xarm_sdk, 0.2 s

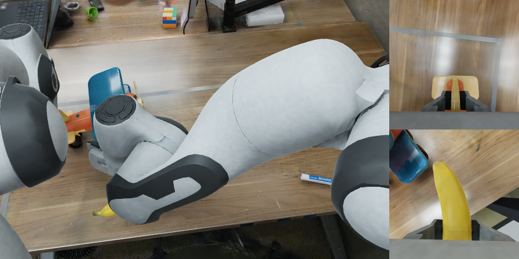R 368 143 148, -1 2 -100, -55 -83 -1, 36. L 612 349 130, -2 3 -100, 99 11 -2, 10. Camera 5 57 882, 56 -8 -82, -14 -99 0
right.set_servo_cartesian([368.5, 142.8, 147.9, -179.3, 1.2, -33.6])
right.set_gripper_position(395)
left.set_servo_cartesian([612.5, 349.3, 130.2, -179.1, -1.6, 96.0])
left.set_gripper_position(108)

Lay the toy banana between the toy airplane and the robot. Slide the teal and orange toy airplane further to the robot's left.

right.set_servo_cartesian([377.0, 190.7, 128.0, -180.2, -0.1, -37.1])
right.set_gripper_position(361)
left.set_servo_cartesian([615.8, 345.8, 128.0, -179.8, 0.0, 95.1])
left.set_gripper_position(83)
